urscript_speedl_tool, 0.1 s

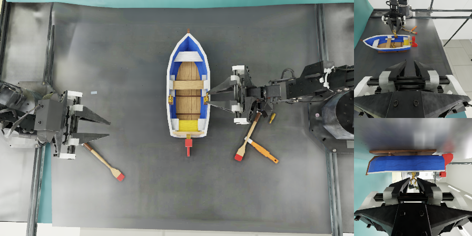R 71 722 187, -93 36 1, -1 1 -100, 20. L -196 639 90, 85 53 -4, -5 0 -100, 22. Camera 816, -3 98 18, 100 3 0

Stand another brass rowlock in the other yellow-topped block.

speedl(in_tool([0.005, -0.003, 0.001, 0.00, 0.00, 0.00]), a=5) # right
rq_move(255) # right
speedl(in_tool([0.000, 0.000, 0.000, 0.00, 0.00, 0.00]), a=5) # left
rq_move(181) # left
